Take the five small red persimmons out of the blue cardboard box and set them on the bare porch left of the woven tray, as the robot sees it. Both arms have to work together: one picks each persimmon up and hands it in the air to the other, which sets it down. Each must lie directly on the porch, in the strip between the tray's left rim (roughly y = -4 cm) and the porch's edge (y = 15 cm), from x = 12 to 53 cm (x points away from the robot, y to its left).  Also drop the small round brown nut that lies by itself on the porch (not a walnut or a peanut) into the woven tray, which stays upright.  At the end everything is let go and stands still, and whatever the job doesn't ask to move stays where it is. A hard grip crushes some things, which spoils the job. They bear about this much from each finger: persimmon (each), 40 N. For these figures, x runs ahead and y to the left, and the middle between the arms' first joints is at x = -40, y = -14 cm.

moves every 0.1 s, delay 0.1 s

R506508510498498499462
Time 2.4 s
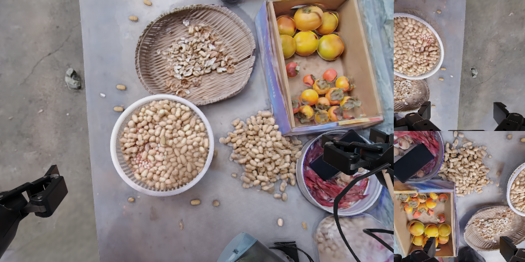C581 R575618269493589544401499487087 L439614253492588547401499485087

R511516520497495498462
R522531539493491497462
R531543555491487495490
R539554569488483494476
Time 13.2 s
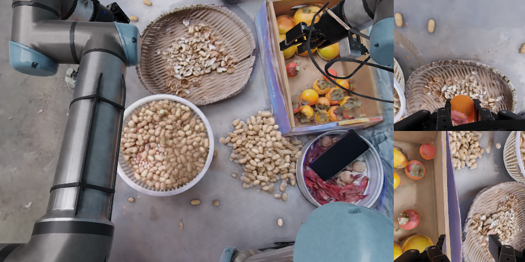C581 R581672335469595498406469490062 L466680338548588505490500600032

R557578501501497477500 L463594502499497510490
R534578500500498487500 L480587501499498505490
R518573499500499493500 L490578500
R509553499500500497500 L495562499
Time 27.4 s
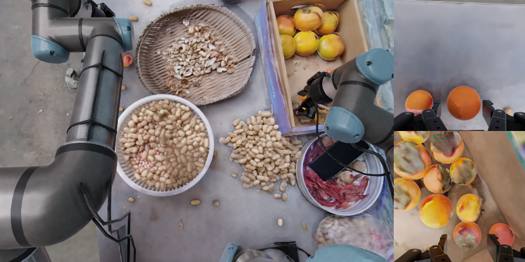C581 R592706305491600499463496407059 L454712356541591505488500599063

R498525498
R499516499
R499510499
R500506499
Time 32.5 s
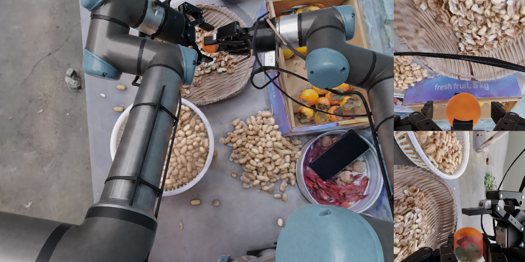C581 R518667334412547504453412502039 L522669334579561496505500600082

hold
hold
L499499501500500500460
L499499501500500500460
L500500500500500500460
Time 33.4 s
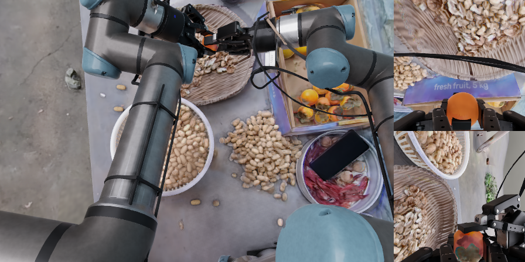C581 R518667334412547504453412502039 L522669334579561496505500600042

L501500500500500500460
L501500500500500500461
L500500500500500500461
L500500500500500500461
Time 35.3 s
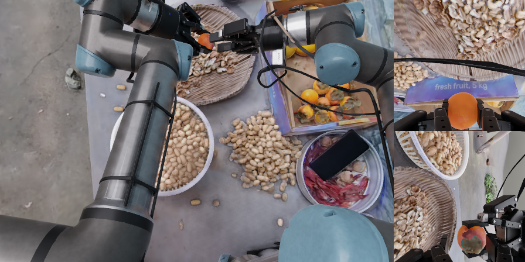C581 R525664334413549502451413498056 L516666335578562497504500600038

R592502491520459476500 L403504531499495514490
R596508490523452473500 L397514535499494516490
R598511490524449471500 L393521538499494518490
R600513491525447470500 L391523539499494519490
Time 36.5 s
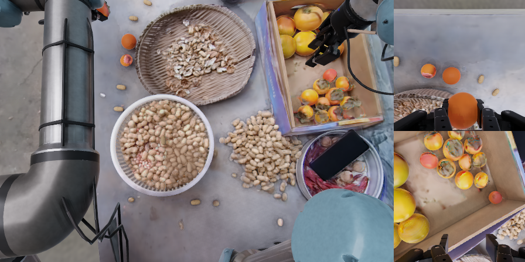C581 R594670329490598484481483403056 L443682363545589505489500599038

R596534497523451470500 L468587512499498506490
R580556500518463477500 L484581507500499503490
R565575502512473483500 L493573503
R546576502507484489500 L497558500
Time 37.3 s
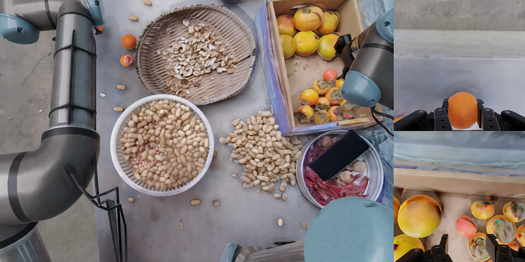C581 R622695330519598509524504403056 L435711366541591505487500599038

R503511499 L499506499
R502507499 L499503499
R502505499 L499502499
R501504499
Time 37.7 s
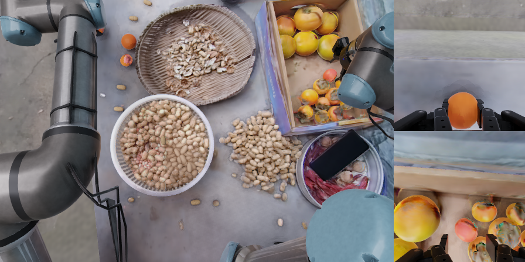C581 R623697330519598509524504403056 L435713366541591505487500599038

R501502499
hold
hold
hold
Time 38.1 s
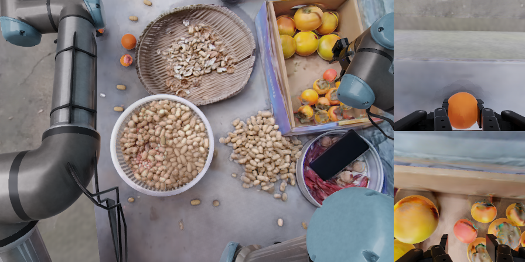C581 R623698330520598508524503403056 L435713366541591505487500599038

hold
R502512501500499500500 L500499500500500500520
R504524502 L500499500500500500520
R506535504500497500500 L500499500500500500520
R507542504 L500499500500500500520
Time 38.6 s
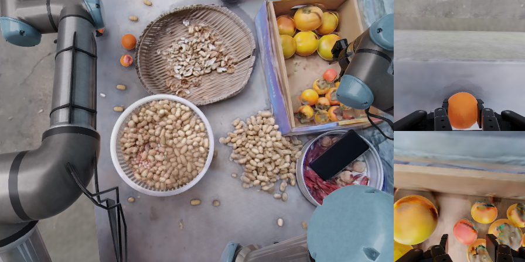C581 R624701330520598508524503403056 L435713366541591505487500599040

R507539504 L500499500500500500518
R506534503 L500499501
R504524502 L500499501
R502515502
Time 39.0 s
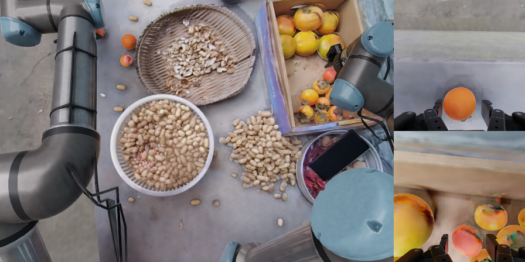C581 R625710330519598508526503403056 L435713366541591505487500599058

R501508501
R500504501
R500502501
hold
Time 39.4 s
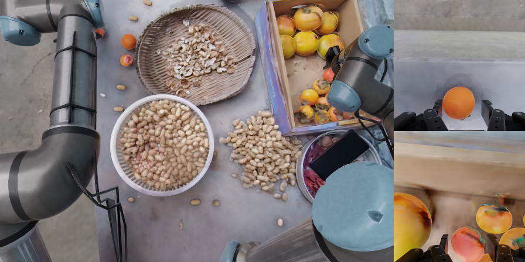C581 R625712331519598508526503404056 L435712366541591505487500599058

hold
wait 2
R500499500500500500460 L497494499500500500523
R500499500500500500460 L494486499500500500523
R500499500500500500460 L490472497500500500523
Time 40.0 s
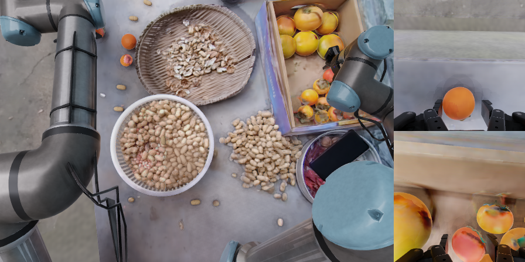C581 R625712331519598509526503404056 L435712366541591505487500599058

L486459496500501500523
R500499500500500500460 L487442491501501498510
R500499500500500500463 L489431487501502496500
R499486499500500500463 L497424480501502494500
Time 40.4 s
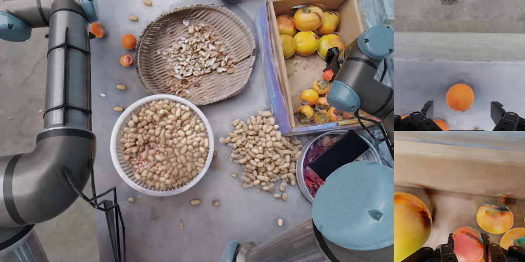C581 R625712331519598509526503404038 L432703364541591505488501599081

R498472499500500500463 L505420476501503492500
R495446498 L515421472501503490500
R493424497 L524423469501504489500
R488406497500501501490 L537431468501504488500
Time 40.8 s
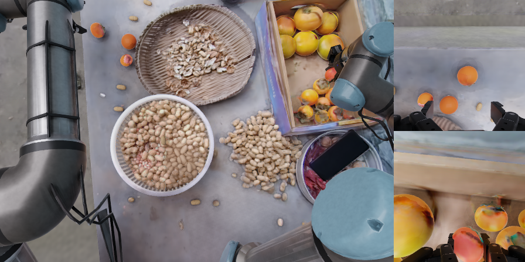C581 R625704330519598508526503404038 L434685359548588504490501599081

R484394496499502501490 L547438468501504487500
R467402496495510506490 L559450471501504487500
R452413497491519510490 L569459473501505487500
R431437498485530517490 L575468475501505488500
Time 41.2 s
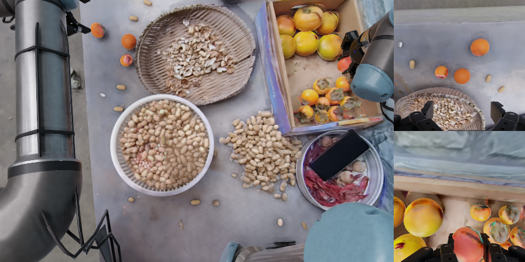C581 R620681330517598505522502402038 L445671351557582503493501600081

R415458499480539521490 L579473477501505488500
R403474500477545525490 L581476477501504488500
R396486501475549527490 L582478478501504488500
R393491502474551528490 L583479478501504488500
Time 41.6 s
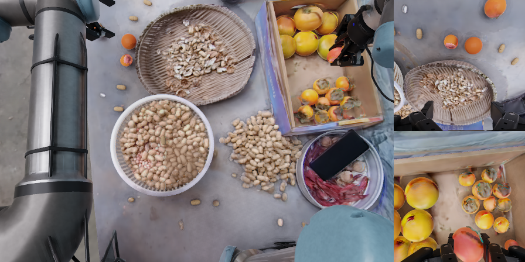C581 R600671330497599488490487401038 L463666346565576501497501600081

R391494503473551528490 L583480478501504488500
R391495503472552529490 L583480478501504489500
R391495504472552529490 L582480478501504489500
R391495505472552529490 L582481478501504489500
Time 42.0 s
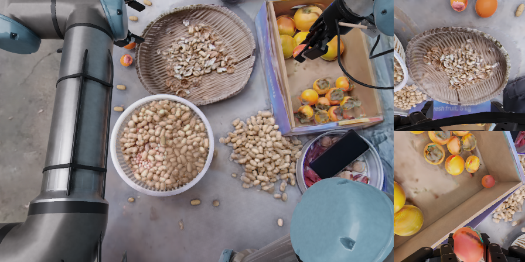C581 R574670330465590475457461419038 L483661341572570499500501600081

R391495506472552529490 L582483478500504489500
R392495507473552529490 L578494481500503491500
R392496506473552529490 L575504484500503492500
R396496506474550528490 L566515488500502495500
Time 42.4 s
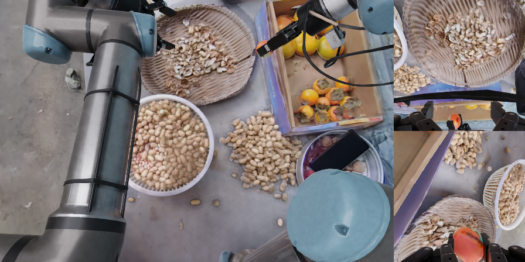C581 R548669332434572479441434454038 L502659336577564497503501600081

R400494506475548528490 L559522491501501497500
R415495505478541524490 L549524494
R429496504482534520490 L541524496
R452497502488523514490 L533522497
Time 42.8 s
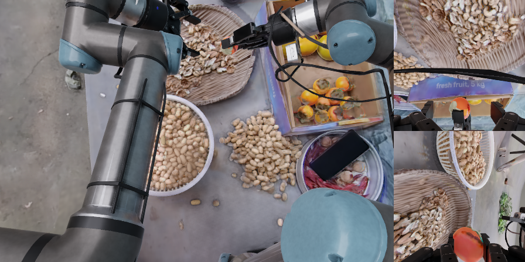C581 R526668334416554497447416491038 L515664334579562497504500600081

R469498500492514509490 L528520498
R483498499496507505490 L519514498
R491499499498503503490 L513510498
R495499499 L507506499
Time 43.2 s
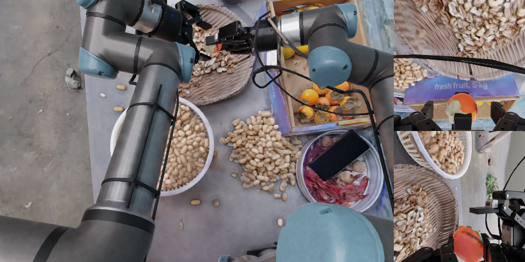C581 R519667334412547504453412502038 L521668334579562497504500600081

R497500499 L504503499
R498500499 L502501499
hold
hold
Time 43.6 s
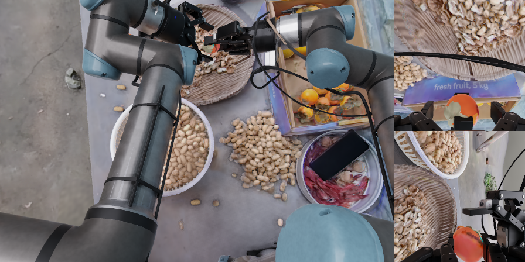C581 R518667334412546504454411503038 L522669334579562497504500600081

hold
hold
L500500500500500500460
L500499499500500500460
L500499499500500500460
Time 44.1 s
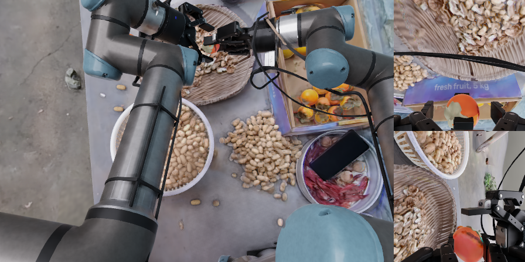C581 R518667334412546504454411502038 L522669334579562497504500600081

hold
L500499500500500500460
L500499500500500500460
L500499500500500500460
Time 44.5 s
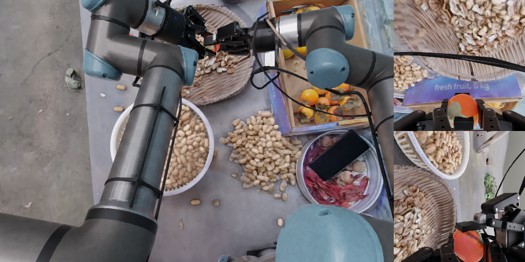C581 R518667334412547503453412502038 L522669334579562497504500600041

L500499500500500500460
L500499500500500499462
R500498501500500500514 L500498500500500499462
R500497501500500500514 L500497500500500499462
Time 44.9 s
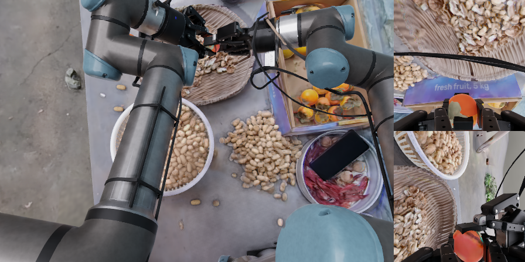C581 R518667334412547503453412502038 L522669334578562497504500600038

R512491501500500500514 L489490501
R524486500501499500514 L477483501500500500490
R544485494504490498511 L449484505500499504490
R560486488508480496500 L426487510499498508490
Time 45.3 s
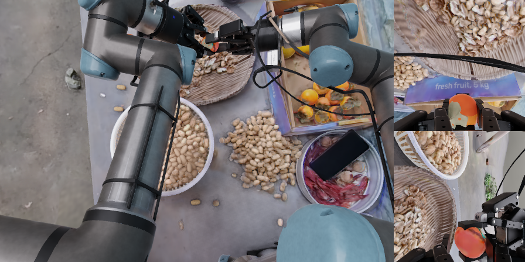C581 R521665334412547503453412501052 L519667334579562496504500600038

R570494481513466493500 L405499514499496513490
R573501476516456492500 L392511517499494517490
R574506472519448490500 L385520518499493519490
R574510470520443490500 L381526520499493520490
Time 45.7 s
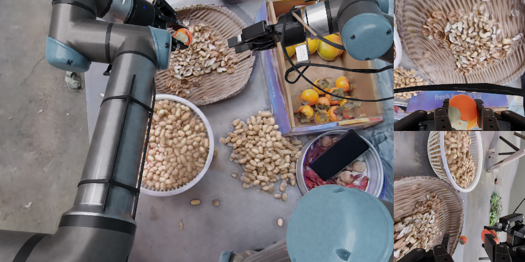C581 R537664330417554484450416478052 L497666337571570499501501600038

R575512469521441490500 L379531520499493521490
R576513470521440489500 L378532520499493521490
R576514470521440489500 L377533520499492522490
R576514471521439489500 L377534520499492522490
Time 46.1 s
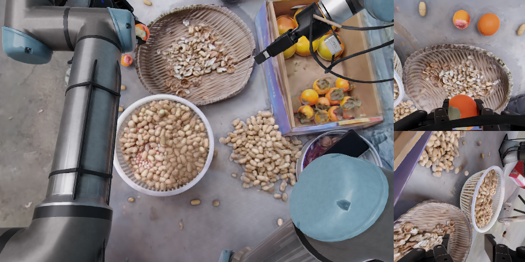C581 R555667322437566459463428441052 L468673342558581503495501600038

R576517471521439489500 L390546518499493520490
R576519471521439488500 L403557516498494517490
R571533466520444489500 L432576512499496512490
R566546459518449490500 L456591508499497508490
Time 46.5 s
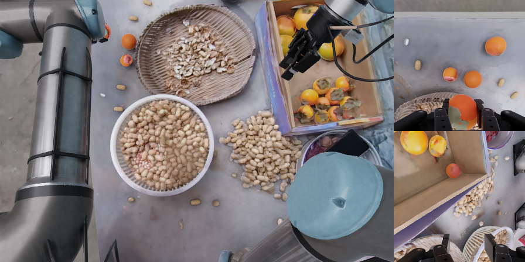C581 R573671315469580448493444418052 L443684347544590505489500599038

R550563454513463492500 L475589505500498505490
R536576451508475495500 L488583502
R523573455504486497500 L494566500
R514565461502493498500 L497553499
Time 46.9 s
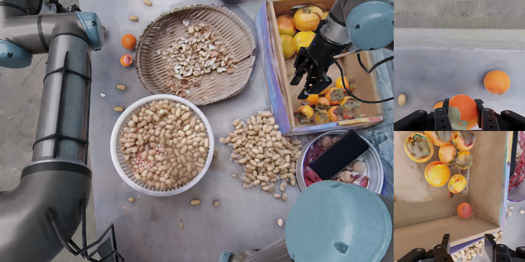C581 R585686305489586451515452413052 L438704348541591506487499599038

R507546472501497499500 L498536499
R504529482 L498523499
R502516490 L498514499
R501508495 L498509499
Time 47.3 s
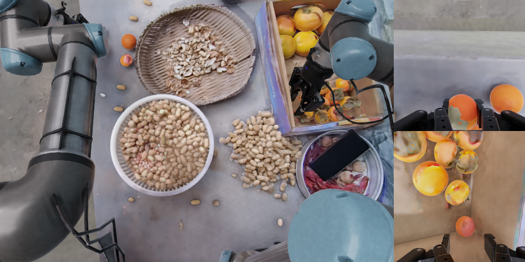C581 R586697298491587451517453413052 L438712348540591506487499599038

R501504497 L498506499
R500502498 L499505499
L499504500
L499502500
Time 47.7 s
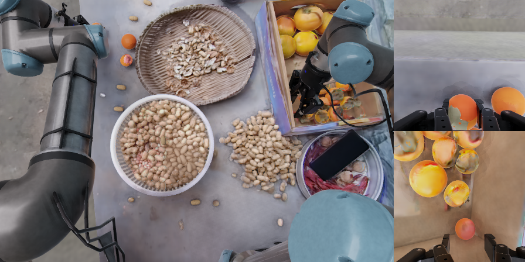C581 R587698298491587451517453413052 L437713348540591506487500599038

hold
hold
hold
hold
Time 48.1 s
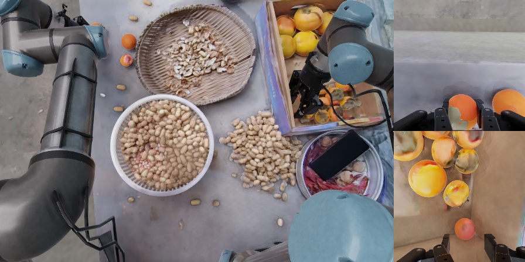C581 R587698298491587451517453413052 L437713348540591505487500599038

hold
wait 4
R499512494500500500492 L500500500500500500520
R498523487500499500492 L500500500500500500520
R497533482500499500492 L500500500500500500520
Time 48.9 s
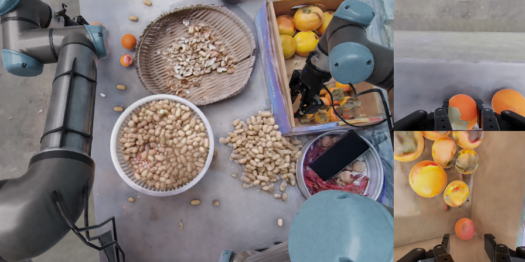C581 R586699297491587451517453413051 L437713348540591505487500599038

R497538478 L500500500500500500520
R497535479 L500500500500500500518
R498530482
R499521487
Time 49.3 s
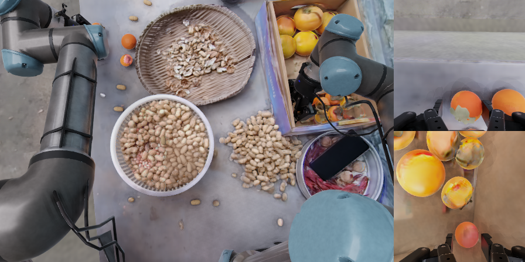C581 R585707293492587451517453413043 L437713348540591505487500599058

R500514491
R500509495
R500505497
R501503498
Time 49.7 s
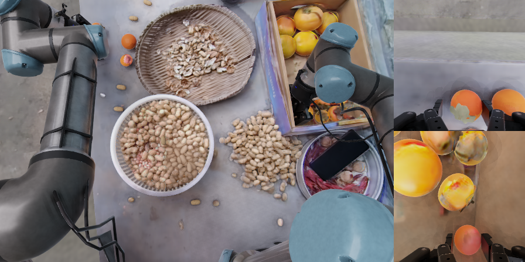C581 R585710291492587451517453413043 L437713348540591505487500599058

R501502498
R501502498
hold
hold
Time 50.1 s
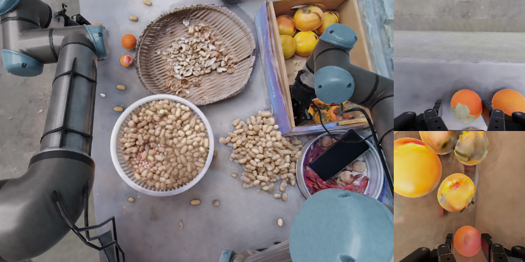C581 R585710291492587451518453413043 L437713348540591505487500599058

hold
hold
hold
R500499501500500500460 L497492499500500500524
R500499501500500500460 L493484499500500500524
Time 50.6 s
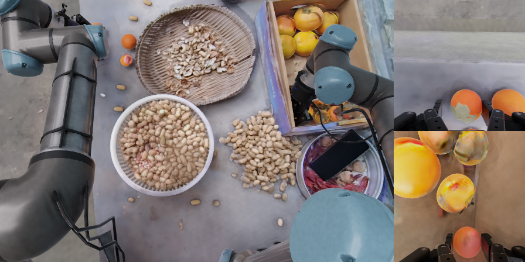C581 R585711290492587451518453414043 L437713348540591505487500599058

R500499501500500500460 L489467497500500499524
L485453496500501499524
R499500501500500500467 L487437493500501496511
R499500500500500500467 L491425490500502494500
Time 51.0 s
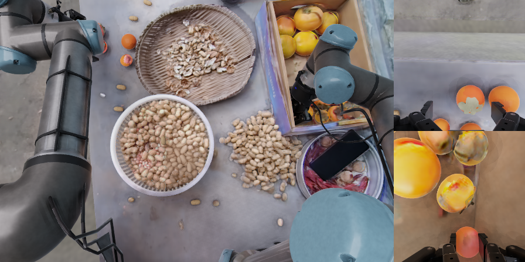C581 R585710290492587451518453414033 L435705347541591505487500599082

R500487506500500500467 L501418486500503491500
R501474513 L510414483501504489500
R501448520 L526418482501504487500
R500424526 L538422482501505486500
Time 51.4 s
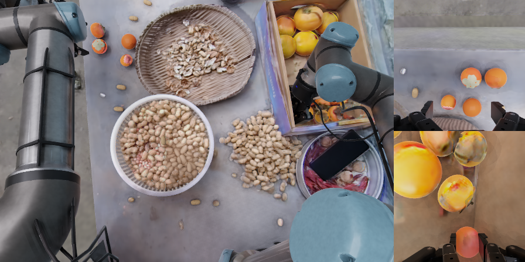C581 R586707292492587451518453414033 L435686344548588504490501600082

R495405529500502501490 L555435484501505486500
R491393531499504501490 L568446486501505486500
R474402534494515503490 L579459488501505486500
R458415537490526505490 L585468489500505486500
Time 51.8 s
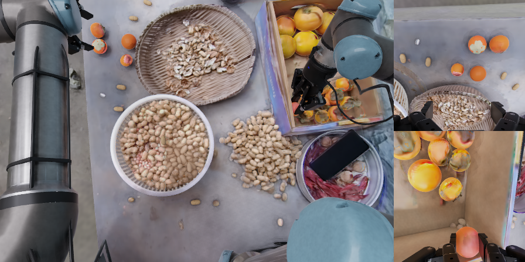C581 R585685300490586450516452414033 L448671340558582503494501600082

R439439538485540508490 L588474490500505486500
R426460539482549510490 L590477492500505486500
R417476540479556511490 L591478492501505486500
R412485541477559511490 L591479492501505486500
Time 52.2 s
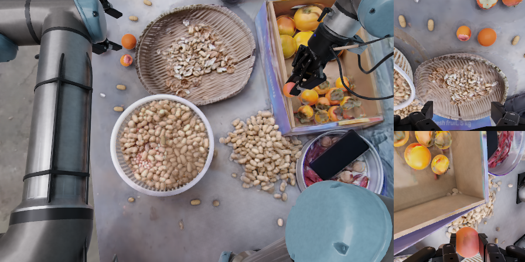C581 R570671309467579448491442419033 L469664338567574500498501600082

R411490542476561512490 L592479492501505486500
R410492543476562512490 L592480491500505486500
R410494544476562512490 L589489492500504488500
R411495544476562513490 L586497492500504490500
